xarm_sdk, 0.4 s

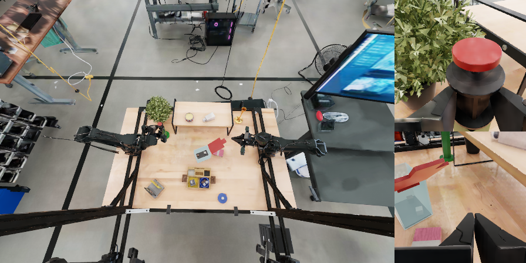R 60 -214 146, 29 90 -32, 95 -30 1, 0. L 136 264 149, 84 -41 -34, -44 -90 0, 25. Camera -302 11 1037, 42 1 -91, 1 -100 0
right.set_servo_cartesian([59.5, -213.5, 146.4, 178.4, -71.5, 73.9])
right.set_gripper_position(0)
left.set_servo_cartesian([136.2, 264.0, 148.6, -179.8, -69.9, -26.1])
left.set_gripper_position(270)

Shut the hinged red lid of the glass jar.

right.set_servo_cartesian([59.6, -213.5, 146.4, 178.6, -71.5, 73.6])
left.set_servo_cartesian([136.4, 264.0, 146.7, -179.8, -69.8, -26.1])
left.set_gripper_position(530)
